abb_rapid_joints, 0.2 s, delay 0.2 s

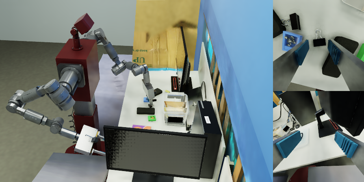R joints 32 -100 84 123 -24 3 -148, 227 -385 163, 93 0 -36, -12 -94 -32, 74. L joints -117 -90 142 -90 -14 105 -75, 426 221 43, 14 6 -99, 37 -93 0, 43. Camera 503 -1498 1314, -9 82 -56, 99 10 0
T_ROB_R: MoveAbsJ [32.4,-99.8,83.9,123.0,-24.0,2.8,-147.8], vmax, fine, tool0;
T_ROB_R: g_MoveTo 74.0;
T_ROB_L: MoveAbsJ [-117.5,-90.4,142.4,-90.3,-13.7,105.2,-75.2], vmax, fine, tool0;
T_ROB_L: g_MoveTo 42.5;

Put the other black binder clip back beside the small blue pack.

T_ROB_L: MoveAbsJ [-118.2,-86.5,139.1,-90.2,-19.8,101.7,-54.8], vmax, fine, tool0;
T_ROB_L: g_MoveTo 42.1;
